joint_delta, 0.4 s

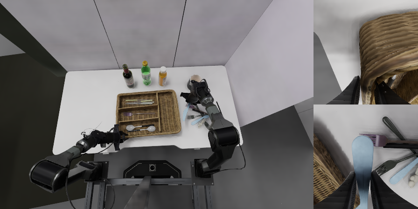R joints 10 107 -79 -2 65 33, 366 -255 130, 6 0 -100, -40 -91 -3, 17. L joints -21 81 -19 -68 28 -52, 175 140 68, 15 -52 -84, 99 7 13, 17. Camera 29 -39 1012, 35 -1 -94, -2 -100 1

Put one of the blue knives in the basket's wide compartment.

R584551443536521432483 L500500500500500500491
